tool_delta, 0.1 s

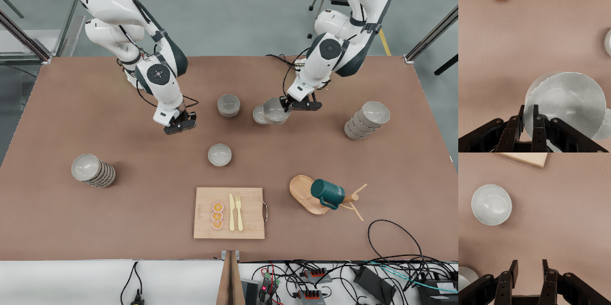R -209 844 440, 1 100 1, -95 1 -32, 41. L 270 830 530, -12 99 1, -99 -12 -4, 16. Camera 1047, 0 94 35, 100 0 0

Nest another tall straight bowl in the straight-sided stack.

R487446512508499503501 L489449477497499502484
